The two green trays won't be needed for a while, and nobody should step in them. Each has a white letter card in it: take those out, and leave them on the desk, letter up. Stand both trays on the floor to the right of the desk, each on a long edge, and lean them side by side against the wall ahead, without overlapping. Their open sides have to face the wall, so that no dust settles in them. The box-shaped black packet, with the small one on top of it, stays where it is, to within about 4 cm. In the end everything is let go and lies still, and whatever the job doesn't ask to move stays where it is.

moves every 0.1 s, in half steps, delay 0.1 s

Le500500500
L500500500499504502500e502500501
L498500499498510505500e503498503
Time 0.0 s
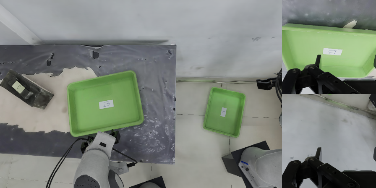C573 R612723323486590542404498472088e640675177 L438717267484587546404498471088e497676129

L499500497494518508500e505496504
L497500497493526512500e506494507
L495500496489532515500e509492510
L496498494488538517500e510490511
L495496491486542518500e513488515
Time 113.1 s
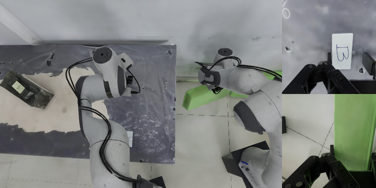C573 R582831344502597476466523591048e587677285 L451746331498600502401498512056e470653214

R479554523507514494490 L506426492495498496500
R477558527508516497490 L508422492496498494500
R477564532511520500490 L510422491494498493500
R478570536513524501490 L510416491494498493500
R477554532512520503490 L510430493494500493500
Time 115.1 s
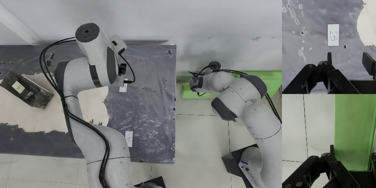C573 R580873357504600491504508600048e577712300 L449709330496600502401496511056e473652211

R480486520504508511490 L514488498495500491500
R481482518502506510490 L514490498495500491500
R484478517502506510490 L514492498495500491500
R484478517503506508490 L514492498495500491500
R485478515503506508490 L513494501496500494500
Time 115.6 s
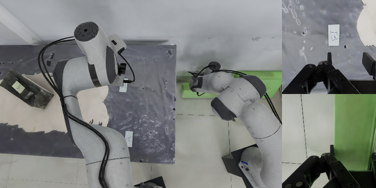C573 R580874357504600492505508600048e577713300 L450708330497600502401497511056e472652211

R485478513503504508490 L510496502
R489480506501502507490 L507498503
R493482501 L505500502
R496486498
R501490494
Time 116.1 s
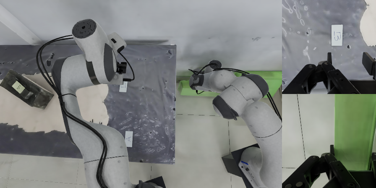C573 R578872360500600494508506599048e579712301 L451708330500600500401500511056e471652213

R503496488
R504498486
R505500489
R502500495
hold
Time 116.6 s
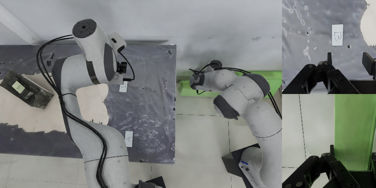C573 R578871359499600493507507600048e579711301 L451708330500600500401500511056e471652213

hold
hold
hold
R502506501496500498490
R501514503494500499490
R501520503492500499490
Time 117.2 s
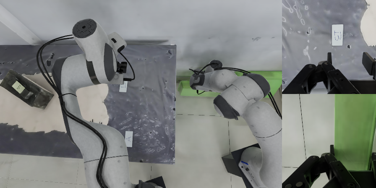C573 R578871359499600493506507600048e579711301 L451708330500600500401500511056e471652213

R502524505489500500490
R502526510492500499490
R502528514492500499490
R504528515495500498490
R505528513
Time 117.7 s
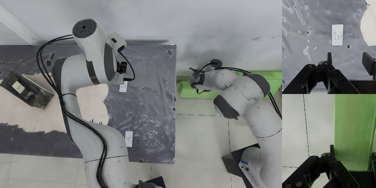C573 R577871358498599489506511599048e580711301 L451708330500600500401500511056e471652213

R507526514497500497514
R507524514497500497512
R507524514497500497512
R505522513497500497505
R504518511
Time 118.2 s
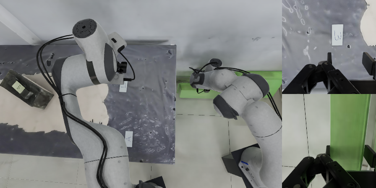C573 R578873359499599488506512599060e579713301 L451707330500600500401500511056e471652213

R501514507
R498506504
hold
R498496499
R499494497
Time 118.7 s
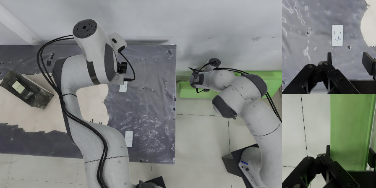C573 R578876360500599487506513599059e579716302 L452708330500600500401500511056e472652213

R499494497
R501494507508500501500
R502492516515500500500
R501490527524500500507
R500490529529500500507
R501492522530500500507
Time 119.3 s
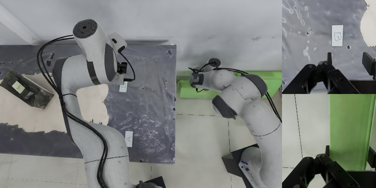C573 R578875364501600493506507600064e579716302 L451708330500600500401500511056e472652212

R503490519533500499500
R505490518533498499500
R508488517531498498500
R511488516531498498500
R512488516531498498500
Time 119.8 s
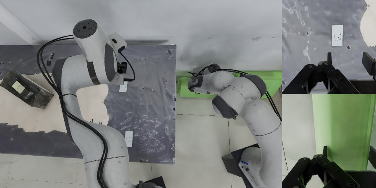C573 R577874370501599512507488599069e580716302 L451708330500600500401500511056e472652212

R514488517531498498500
R515490515530498496500
R517490516530498496500
R515490515531498494500
R515484506522498494500
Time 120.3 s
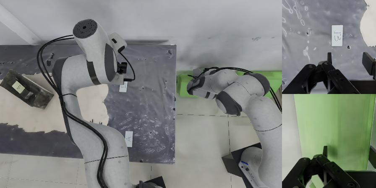C573 R577872376501595532508468594069e584718306 L451708330499600500401499511056e472652212

R512480497513496495500
R511454490507496494500
R509428484504496495500
R507400459502496495500
R506378437502496495500
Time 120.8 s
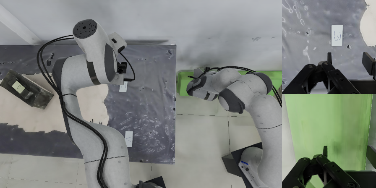C573 R578867378501593537509463593069e587715306 L451708330499600500401499511056e472652212

R507364409501496494500
R510358388500496496500
R515390402498496495500
R521422424499496493500e509412465
R525450448499498493500
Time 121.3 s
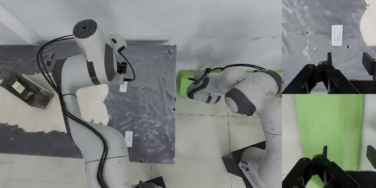C573 R575851368500593537508463592069e588701303 L451708330499600500401499511056e472652212

R526470466501498494500
R523480473501500494500
R519482476
R514482482
R507484488
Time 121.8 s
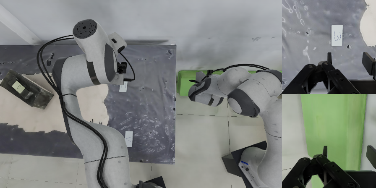C573 R578848364502593537508463593069e589696301 L451708330499600500401499511056e472652212

R499488493
R496494498
hold
R498504504
R501504503
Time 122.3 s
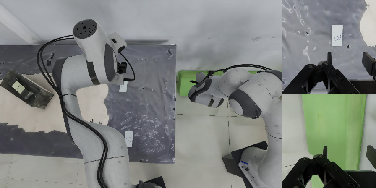C573 R578846362503593537506463593069e589694299 L451708330499600500401499511056e472652212

R501504503
R501504503
R501504503
R501504503
R501504503
R501504503
R501504503
R501504503
R501504503
R501504503
R501504503
R501504503
R498504504
R498504504
R498502504
R498502504
